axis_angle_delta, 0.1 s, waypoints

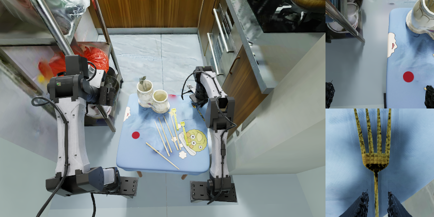R 438 -181 35, -16 -9 -98, 46 -89 1, 22. L 280 273 304, 48 0 -87, -2 -100 -1, 94. Camera -102 19 869, 52 1 -85, 5 -100 2

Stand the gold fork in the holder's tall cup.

right position: 0.4 0.1 -1.2; rotation: -0.08 0.71 0.70 0.7; gripper: 2.2
left position: 0.0 0.0 0.0
